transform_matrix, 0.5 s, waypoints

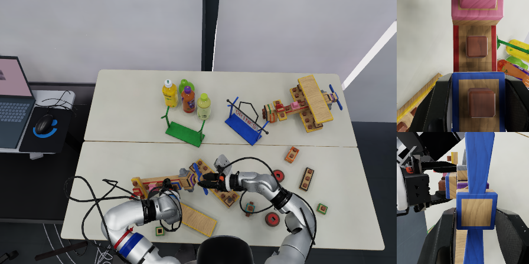R 289 53 177, 13 93 -35, 78 -32 -54, 31. L 288 174 127, 70 18 -69, 61 34 72, 31. Camera 41 49 1048, 44 2 -90, 2 -100 -2
right matrix: 0.614 0.778 0.133 0.289 0.202 -0.318 0.926 0.053 0.763 -0.542 -0.352 0.177; gripper: 0.031
left matrix: -0.363 0.610 0.704 0.288 0.923 0.340 0.181 0.174 -0.129 0.716 -0.686 0.127; gripper: 0.031

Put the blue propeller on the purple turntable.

right matrix: 0.605 0.784 0.136 0.290 0.203 -0.317 0.927 0.056 0.770 -0.533 -0.351 0.176; gripper: 0.016
left matrix: -0.363 0.609 0.705 0.287 0.923 0.340 0.181 0.174 -0.129 0.716 -0.686 0.127; gripper: 0.017
